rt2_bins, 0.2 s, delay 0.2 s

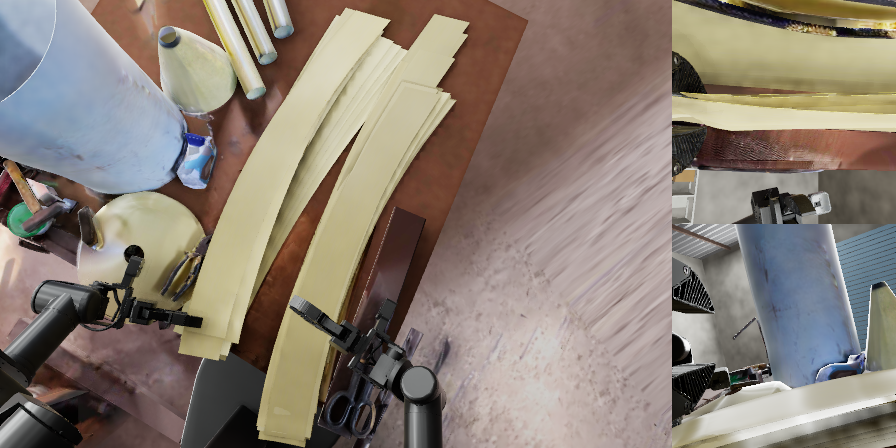R 327 75 193, -1 100 -5, -20 -5 -98, 40. L 142 264 61, 36 -90 -24, 10 -21 97, 21. Camera 404 17 1223, 12 8 -99, 56 -83 0

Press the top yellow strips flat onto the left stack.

0 128 128 128 128 128 128 158 129 127 119 154 139 130 138
